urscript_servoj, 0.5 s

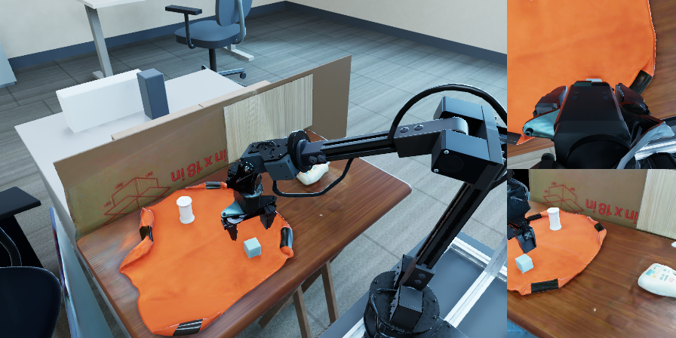R joints 28 -5 31 -2 59 42, 245 98 67, 13 -5 -99, -25 -97 1, 55. Camera -97 369 521, 62 -51 -60, -64 -77 -1
servoj([0.4882, -0.0913, 0.5479, -0.0383, 1.0241, 0.7250])
rq_move(5)

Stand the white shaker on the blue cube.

servoj([0.4019, 0.2779, -0.0380, 0.0114, 1.2676, 0.6297])
rq_move(2)
